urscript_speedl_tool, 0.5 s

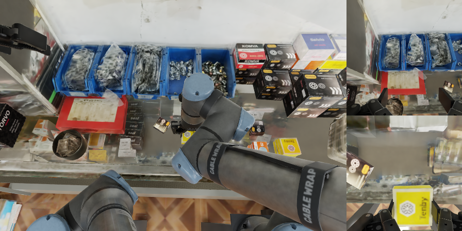R 58 690 289, 0 100 0, 100 0 0, 62. L -321 302 329, 4 87 48, 100 -1 -7, 88. Camera 734, -1 88 48, 100 1 0

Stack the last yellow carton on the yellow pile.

speedl(in_tool([0.000, 0.000, -0.016, 0.00, 0.00, 0.00]), a=5) # right
rq_move(193) # right
speedl(in_tool([0.000, 0.000, 0.000, 0.00, 0.00, 0.00]), a=5) # left
rq_move(0) # left
